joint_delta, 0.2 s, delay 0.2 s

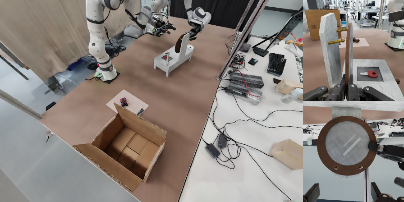R joints 38 17 35 -118 -96 97 -51, 436 -30 345, 98 -13 -18, 13 99 -1, 88. L joints -18 35 -9 -93 -75 113 122, 553 24 263, -25 -91 -34, -97 26 2, 6. Camera 853 -1111 864, -31 50 -81, 86 51 -2

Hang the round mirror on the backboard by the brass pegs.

R500499500499500500500501 L501506500508500496497494
